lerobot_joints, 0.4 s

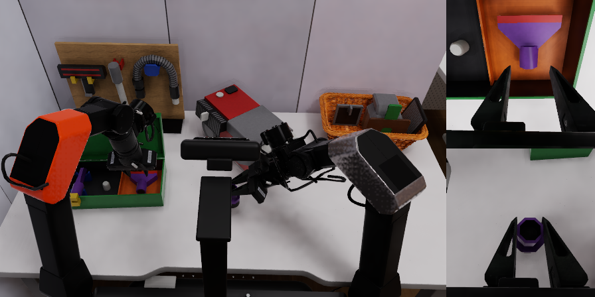R joints 36 103 -56 4 42 -40, 233 -25 90, 0 86 -51, 100 0 -1, 26. L joints -22 101 -78 52 6 -27, 284 224 79, 22 0 -97, 5 -100 1, 41. Camera -385 -19 859, 70 2 -71, 3 -100 0
{"right_j1.pos": 36.4, "right_j2.pos": 103.4, "right_j3.pos": -56.1, "right_j4.pos": 3.5, "right_j5.pos": 42.4, "right_j6.pos": -40.4, "right_grip.pos": 28, "left_j1.pos": -21.9, "left_j2.pos": 100.8, "left_j3.pos": -77.9, "left_j4.pos": 52.4, "left_j5.pos": 5.9, "left_j6.pos": -27.4, "left_grip.pos": 44}

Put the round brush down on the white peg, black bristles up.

{"right_j1.pos": 35.4, "right_j2.pos": 104.9, "right_j3.pos": -57.9, "right_j4.pos": 1.2, "right_j5.pos": 46.5, "right_j6.pos": -28.1, "right_grip.pos": 15, "left_j1.pos": -21.1, "left_j2.pos": 97.2, "left_j3.pos": -79.7, "left_j4.pos": 52.2, "left_j5.pos": 1.4, "left_j6.pos": -30.1, "left_grip.pos": 50}
